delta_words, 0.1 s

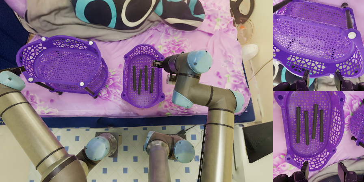R 106 681 329, -31 87 38, -94 -33 -2, 54. L -555 587 267, 13 77 62, -98 19 -3, 48. Camera 1056, -1 96 27, 100 2 0

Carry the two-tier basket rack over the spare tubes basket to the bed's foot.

R left 50 down 32 away 13 tipnear 1 tipleft 5 close 9 L left 75 down 18 near 10 tipaway 3 ccw 1 tipright 3 close 11
